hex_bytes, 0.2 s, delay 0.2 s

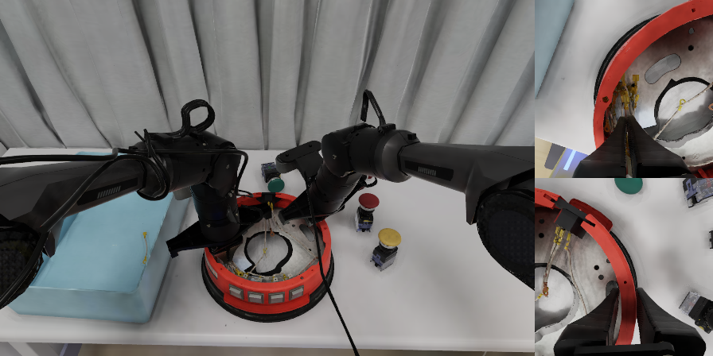R 82 491 454, -12 94 32, 88 -5 47, 17. L -71 488 367, 1 100 9, 89 -5 44, 1. Camera 552, 0 66 75, 100 1 0

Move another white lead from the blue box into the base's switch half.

8088037FE800800800DFA7FC8017FE7F9806800D68
